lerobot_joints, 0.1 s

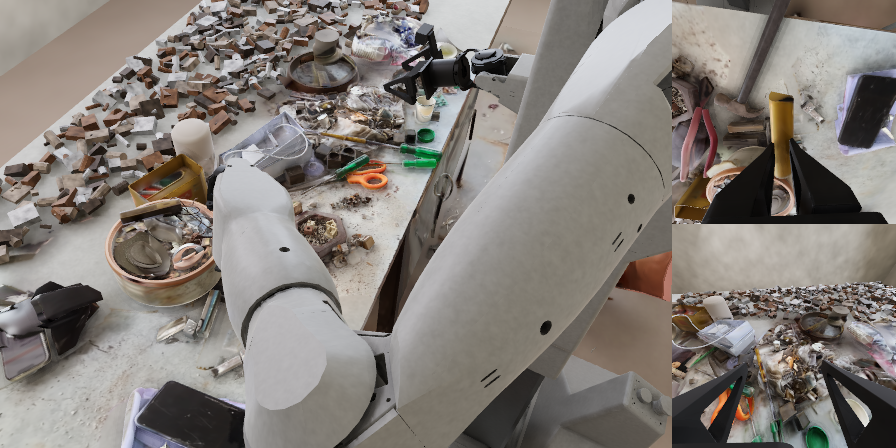R joints 30 -4 -4 125 -5 -27 1, 452 -260 194, 93 -1 -36, -1 -100 1, 89. L joints 45 71 -74 -110 -37 -34 67, 438 329 141, -2 1 -100, -21 98 1, 17. Camera 52 754 904, 32 -59 -74, -88 -48 0
{"right_j1.pos": 29.7, "right_j2.pos": -4.0, "right_j3.pos": -3.8, "right_j4.pos": 125.3, "right_j5.pos": -4.7, "right_j6.pos": -27.0, "right_j7.pos": 0.8, "right_grip.pos": 99, "left_j1.pos": 45.4, "left_j2.pos": 71.0, "left_j3.pos": -74.5, "left_j4.pos": -110.4, "left_j5.pos": -36.7, "left_j6.pos": -33.7, "left_j7.pos": 66.7, "left_grip.pos": 19}

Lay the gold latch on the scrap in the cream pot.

{"right_j1.pos": 29.7, "right_j2.pos": -4.0, "right_j3.pos": -3.8, "right_j4.pos": 125.3, "right_j5.pos": -4.7, "right_j6.pos": -27.0, "right_j7.pos": 0.8, "right_grip.pos": 99, "left_j1.pos": 47.4, "left_j2.pos": 67.2, "left_j3.pos": -73.0, "left_j4.pos": -105.8, "left_j5.pos": -32.5, "left_j6.pos": -30.0, "left_j7.pos": 70.0, "left_grip.pos": 0}
